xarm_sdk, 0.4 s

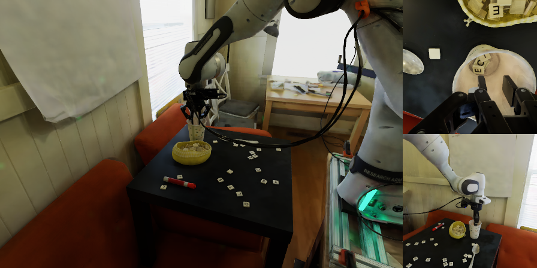R 646 -118 97, 0 0 -100, 79 61 0, 27. Camera 206 666 520, 41 -78 -47, -88 -47 1
arm.set_servo_cartesian([646.4, -118.0, 97.4, -179.7, 0.1, 127.9])
arm.set_gripper_position(261)

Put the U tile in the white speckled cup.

arm.set_servo_cartesian([606.3, -129.9, 148.7, -179.6, -0.1, 131.4])
